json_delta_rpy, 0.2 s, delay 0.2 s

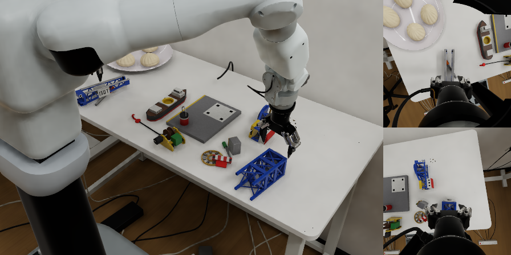R 484 -408 85, 15 5 -99, -13 -99 -7, 90. L 438 310 89, -7 -8 -99, -29 -95 10, 70. Camera -436 -816 919, 62 49 -61, 62 -79 0

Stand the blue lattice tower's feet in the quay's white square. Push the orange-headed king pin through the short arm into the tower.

{"right": {"position": {"x": 2.0, "y": 1.2, "z": -9.1}, "rotation": {"roll": 0.1, "pitch": -0.1, "yaw": 0.0}}, "left": {"position": {"x": -7.4, "y": 0.7, "z": -14.2}, "rotation": {"roll": -0.2, "pitch": 0.3, "yaw": 0.2}, "grip": 0.77}}
